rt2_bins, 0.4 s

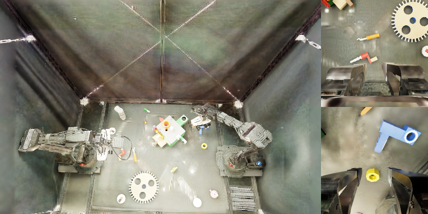R 191 -274 96, -23 -7 -97, 36 -93 -2, 39. L 2 254 275, 0 -29 -96, -100 0 0, 24. Camera -223 0 1250, 44 0 -90, 2 -100 1

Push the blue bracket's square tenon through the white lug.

0 149 124 110 123 134 102 88 128 128 128 128 128 128 149
